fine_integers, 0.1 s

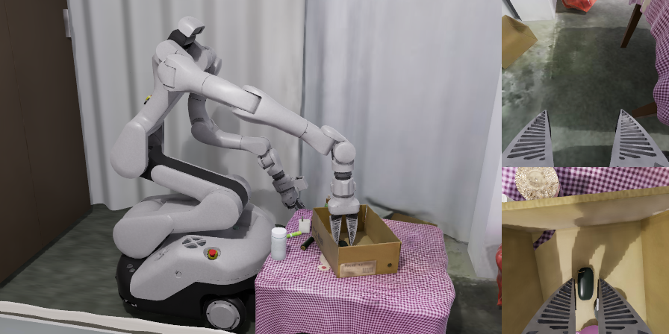R 623 -227 24, 7 0 -100, 96 26 7, 39. L 433 230 -143, 50 1 -86, -2 -100 -2, 119. Base. Camera 679 -1846 878, -22 91 -34, 97 23 0
62277,-22715,2415,18774,24450,677,3860,43325,22981,-14305,-30196,344,-8150,11869,0,0,0

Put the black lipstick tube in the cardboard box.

62143,-22694,2337,18770,24464,683,4170,43307,22985,-14319,-30194,344,-8156,11869,0,0,-4
